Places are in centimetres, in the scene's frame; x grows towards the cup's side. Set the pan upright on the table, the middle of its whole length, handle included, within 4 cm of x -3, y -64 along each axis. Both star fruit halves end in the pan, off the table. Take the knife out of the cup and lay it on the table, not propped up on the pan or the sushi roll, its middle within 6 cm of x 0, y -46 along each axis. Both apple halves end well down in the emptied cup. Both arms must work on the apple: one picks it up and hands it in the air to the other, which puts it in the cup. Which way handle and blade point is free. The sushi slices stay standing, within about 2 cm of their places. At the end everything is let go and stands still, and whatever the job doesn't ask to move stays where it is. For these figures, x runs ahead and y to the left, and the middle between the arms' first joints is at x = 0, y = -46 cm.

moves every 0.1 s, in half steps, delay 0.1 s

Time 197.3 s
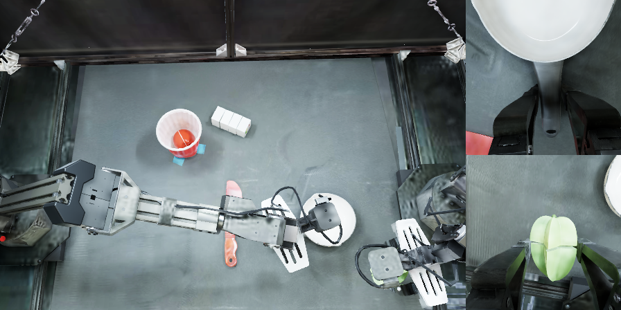C570 R574715263471595485481509598045 L528737284523597513535504407023

L510496498498500494490
L510492500
L508488500
L508486498
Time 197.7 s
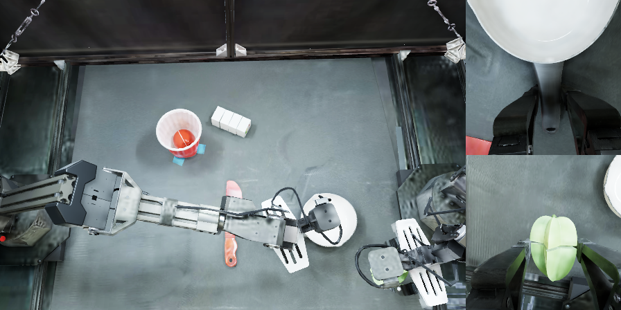C570 R574715263471595485481509598045 L529739284523596512535504406023

L508486498
L508486498
L508486498
L506488500
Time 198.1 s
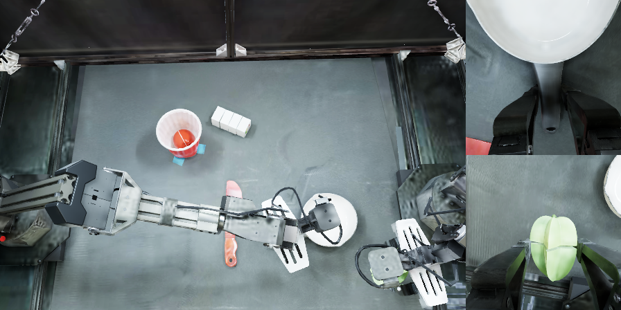C570 R574715263471595485481509598045 L529739284524596512535503406023

L504488500
L504488498
L504488498
L504488498
L504490498
L504490498
L504490498
L504490498
L502492498
L502494498
L502496498
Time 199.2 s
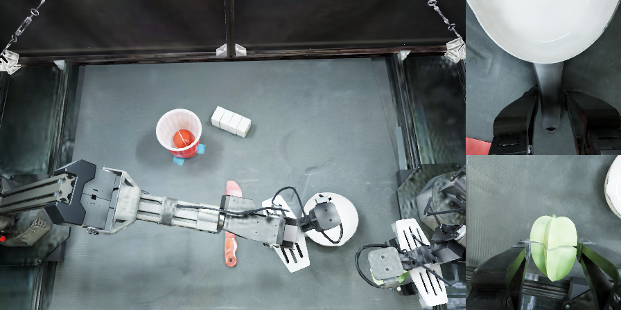C570 R574715263471595485481509598045 L529738284525596512536503407023

hold
hold
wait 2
L500500500500502500526
L500502500500502500526
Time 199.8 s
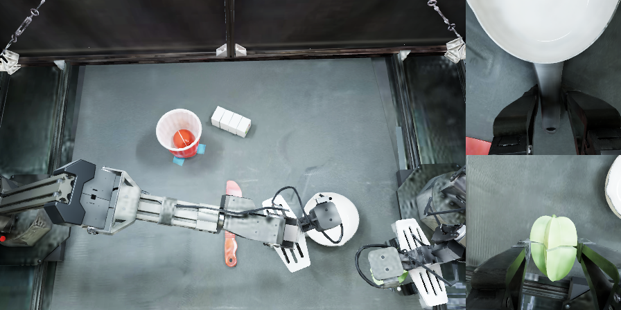C570 R574715263471595485481509598045 L530738284525596512536502407027

L500500500500500500520
hold
hold
hold
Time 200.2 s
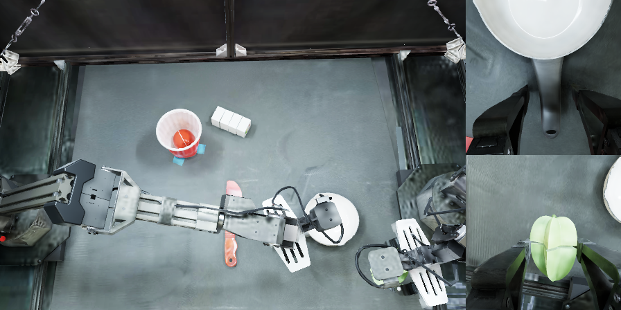C570 R574715263471595485481509598045 L530737284525596512536502407047

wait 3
L498470498
L496440498
L496444498
R489504514500508500490 L480446499
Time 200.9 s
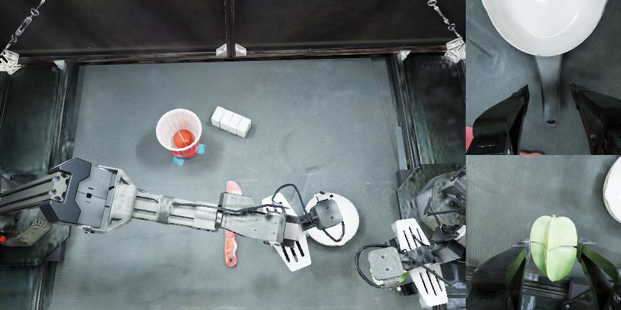C570 R574715263471595485481509598045 L529732284525596512536503407047

R481506525500516500490 L458448500498502500500
R474508535500522500490 L446446502
R470510541500526498490 L434458503498504502500
R468510545500526498490 L426472501498506504500
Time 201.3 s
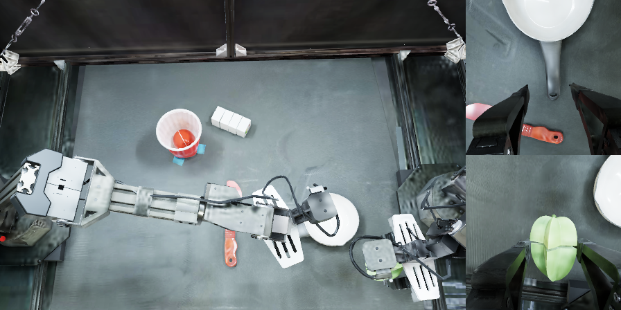C570 R570716267470594488491510599045 L522719285526596511535501406047

R468512547500528498490 L422476501496504504500
R477508533500520500490 L442488501
R477508533500520500490 L442490503498502504500
R472510539500522500490 L432490503498504504500
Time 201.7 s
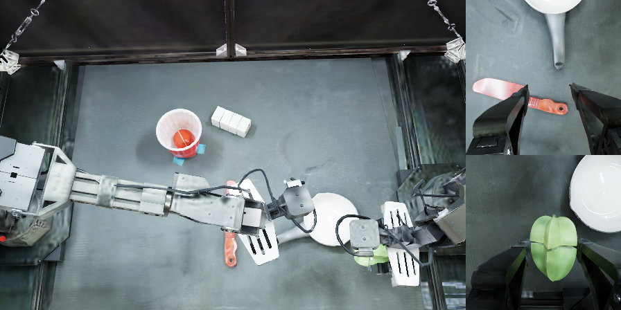C570 R566717273469595491503510599045 L511713284527596508533499406047

R466512549502528500490 L422482505498504504500
R476508537502520500490 L442492503
R474506535500518500490 L442494505498502506500
R468508541500522500490 L432494505498504506500
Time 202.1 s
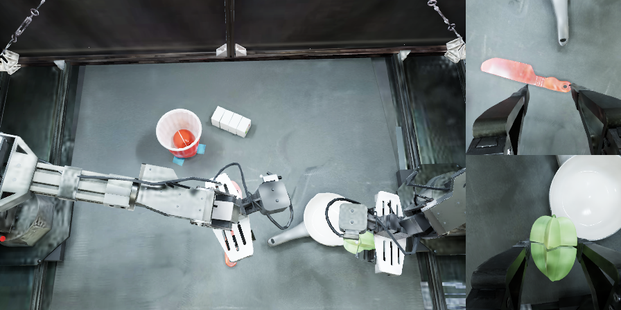C570 R561719279468595496516509598045 L501707285527596506531497405047

R462510550500528500490 L422486507498504506500
R468502537500520502490 L442496507
R464504536500520502490 L442498507498500506500
R458508544500524502490 L432496509498502508500
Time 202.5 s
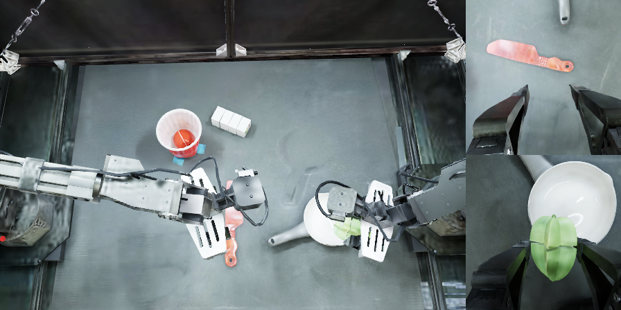C570 R557721286469595500529509595045 L490701285528596504529496404047

R452512554500528502490 L424490509496502508500
R460532542500522504490 L421490511496502508500
R471552529500514504490 L421490511498502508500
R483554515500506502490 L430496509498500508500
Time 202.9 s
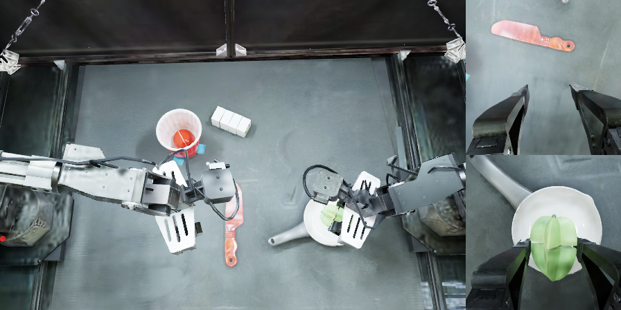C570 R551726292469595504540509591045 L479695285529596501526493404047

R498550510 L440500507498500508500
R502538508 L454508506500502510500
R502528506 L462512506500502510500
R502516506 L468518505500500510500
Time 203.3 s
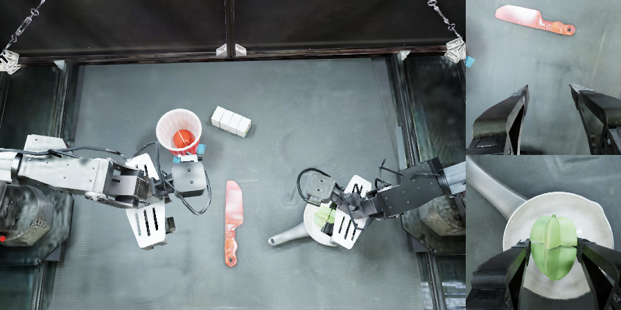C570 R550734293468595505541509591045 L469689286529596499525492403047

R504508506 L470518505500500510500
R504504506500502500514 L482522505500500510500
R504504506500502500514 L490526504500500510500
R504504506500502500512 L496530504500498510500
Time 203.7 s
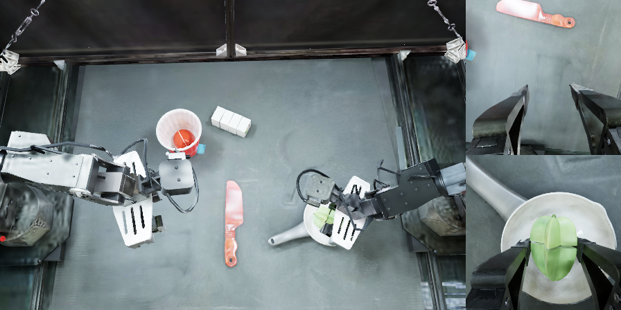C570 R550735293468595504540510591051 L466688286529596499524491403047

R504502506 L496530506502498510500
R502500506 L498530504502498510500
L498530504500498510500
L498526502500500508500
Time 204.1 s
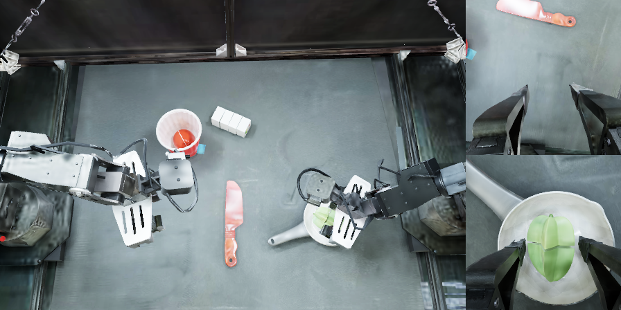C570 R550735294468595505541509591058 L465689286527596499525492403047

L500518502500498506500
L500510500
R500470498 L502504500
R504442498
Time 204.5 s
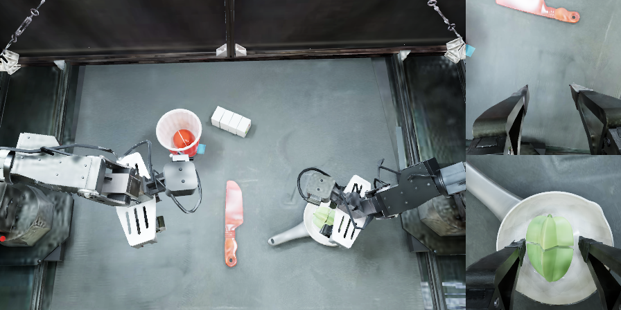C570 R551734294468595505542509590058 L465691286525597499525492404047

R506422500500500500510
R504412498500500502510
R502424496498500502506
R510428496
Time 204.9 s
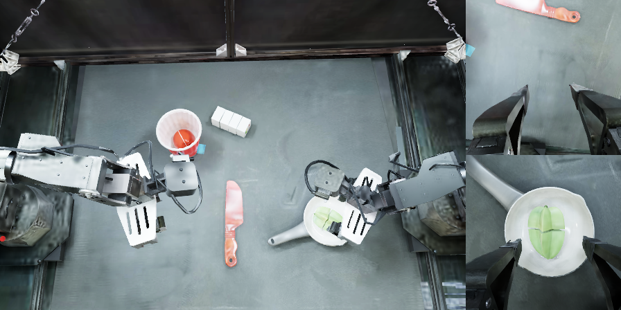C570 R553722294469595505542509590067 L465692286525597499525492404047

R518430497
R518434499
R514444497
R510454496
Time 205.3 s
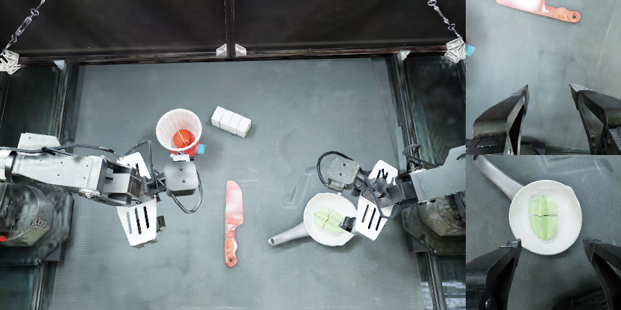C570 R558712295470595505543509590067 L465692286525597499525492404047

R506460494
R504466494
R502470494
R500474494
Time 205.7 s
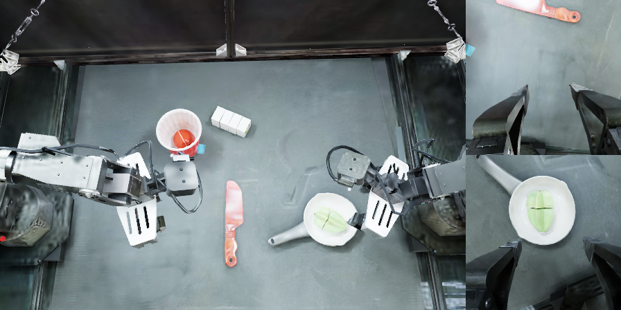C570 R560708295470595505544509589067 L465692286525597499525492404047

R500474494
R500476492
R500476492
R496478494
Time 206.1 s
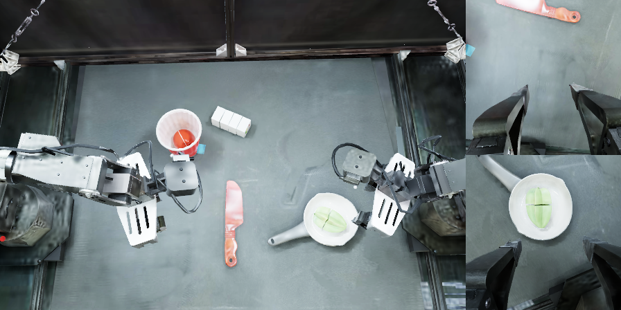C570 R562705295470595505544509590067 L465692286525597499525492404047

R492484494
R490488494
R490488494
R492490494
R492490494
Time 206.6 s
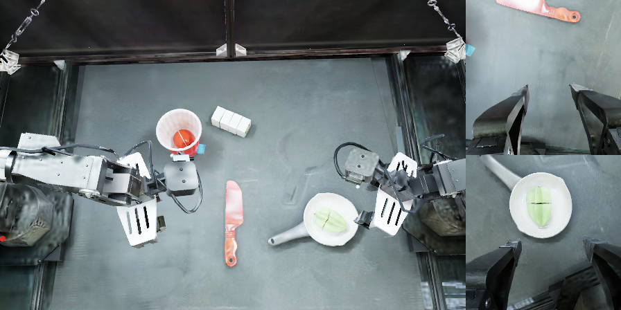C570 R562704295469595505543509590067 L465692286525597499525492404047

R494492496
R496496498
hold
hold
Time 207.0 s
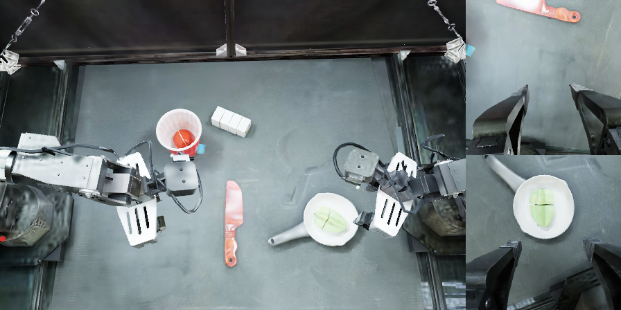C570 R561703294468595505542510590067 L465692286525597499525492404047

hold
hold
hold
hold
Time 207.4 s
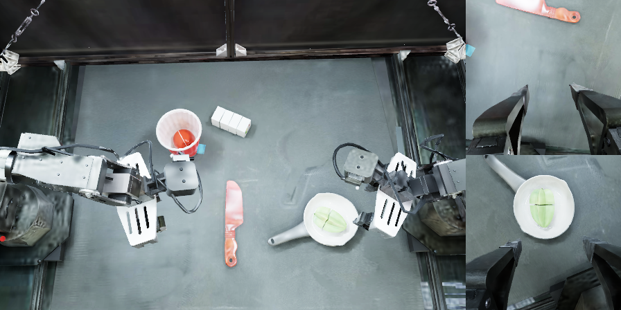C570 R561703294468595505542510590067 L465692286525597499525492404047

hold
hold
hold
hold
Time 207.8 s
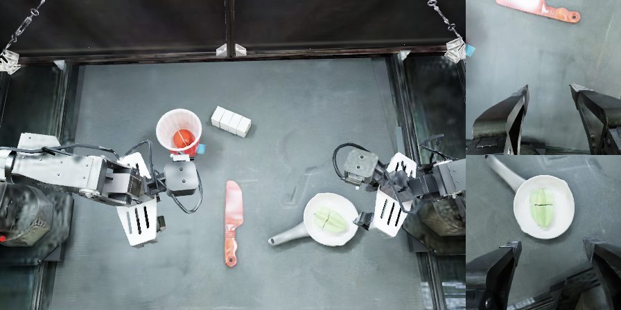C570 R561703294468595504542510590067 L465692286525597499525492404047

hold
hold
hold
hold
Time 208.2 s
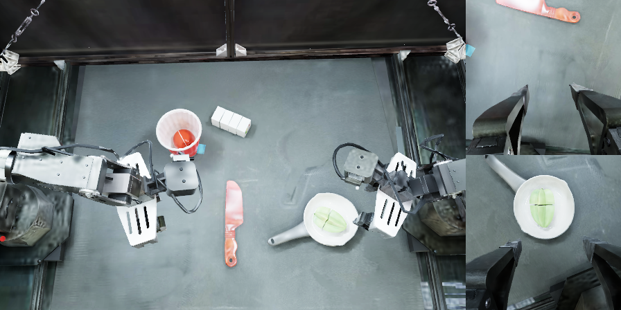C570 R561703294468595504542510590067 L465692286525597499525492404047

done
